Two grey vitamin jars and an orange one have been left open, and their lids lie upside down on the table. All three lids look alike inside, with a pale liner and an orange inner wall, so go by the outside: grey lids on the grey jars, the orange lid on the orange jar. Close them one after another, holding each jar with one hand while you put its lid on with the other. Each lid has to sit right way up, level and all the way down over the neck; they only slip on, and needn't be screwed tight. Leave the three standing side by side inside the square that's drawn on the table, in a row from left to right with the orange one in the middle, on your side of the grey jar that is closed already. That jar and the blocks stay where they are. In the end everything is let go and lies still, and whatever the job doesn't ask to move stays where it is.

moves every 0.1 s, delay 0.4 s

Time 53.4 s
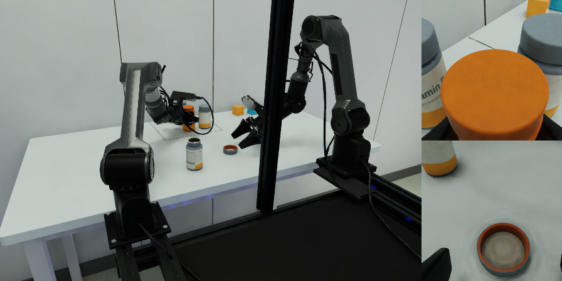C523 R522599484417555485482500598084 L479598539542541581588501453051

hold
L500501500500500500515
L500501500500500500515
L499500500500500500509
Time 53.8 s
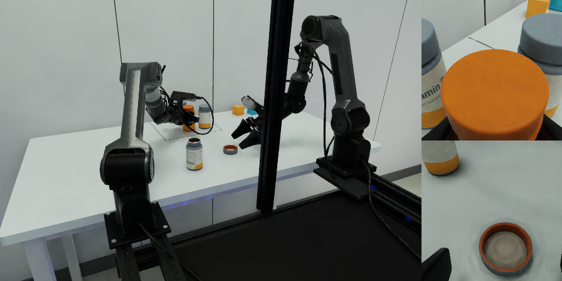C523 R523599484418555484482500598084 L479598539542541581588501453051

L497491503
L496487504
L496488504
L494486499
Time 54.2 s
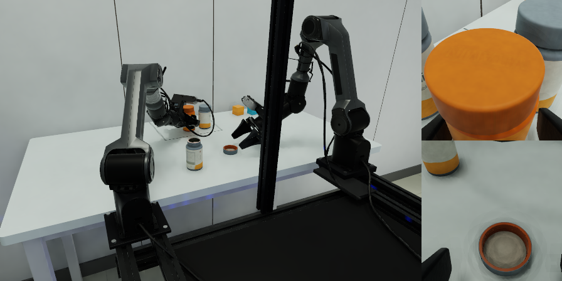C523 R523599484418555485482500598084 L480602537543543579588500452065

R500500500 L492485493
L487481483
L484478474
L487480478
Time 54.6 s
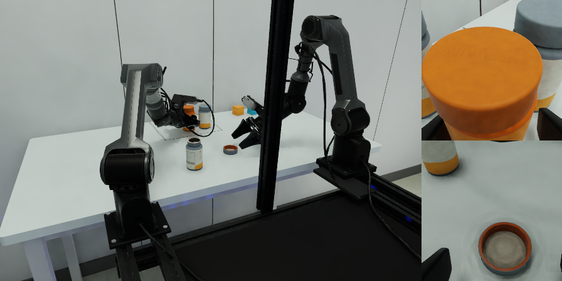C523 R523599484418555485482500598084 L480601538543543580588500452065

L489475479501502500500
L491471477
L492470475500503500500
L493470472500504500500
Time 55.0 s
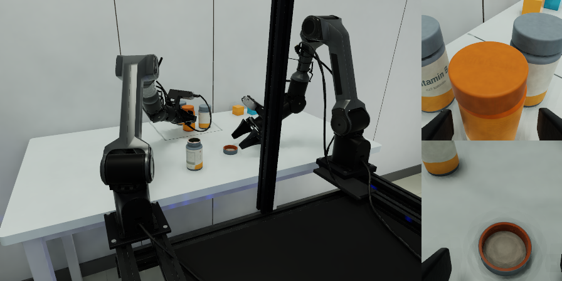C523 R523599484418555485482500598084 L476594532542542580588501453065

L493472469499504501500
L493473466499504501500
L495483477499503500500
L496488474499504500507
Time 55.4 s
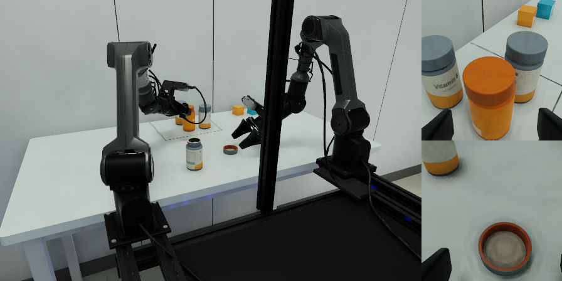C523 R523599484418555485482500598084 L473584525544542580587502451065

L496490467498504501507
L495489459497505501500
L497492471498503501500
L498496469498504500500
